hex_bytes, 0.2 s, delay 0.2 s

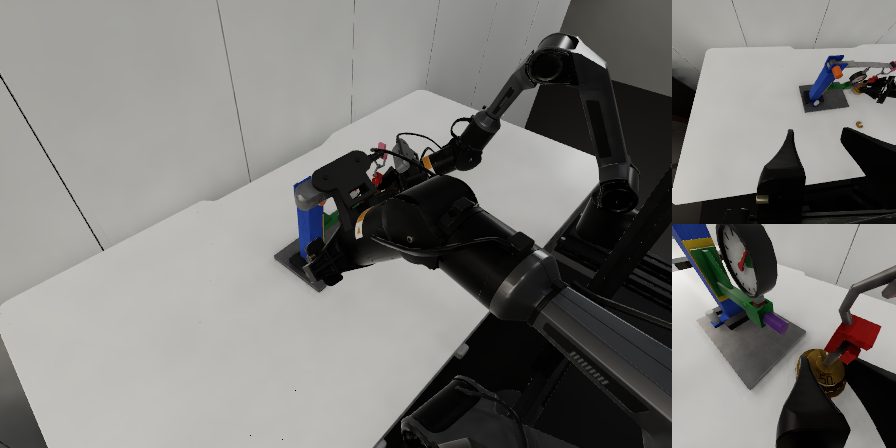R 98 625 756, -86 51 -1, -1 0 100, 38. L -3 395 362, -40 76 51, 76 -3 65, 62. Camera 686, 0 69 72, 100 0 0

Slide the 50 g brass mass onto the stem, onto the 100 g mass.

8087F6801800800800FFF800800800800800800618
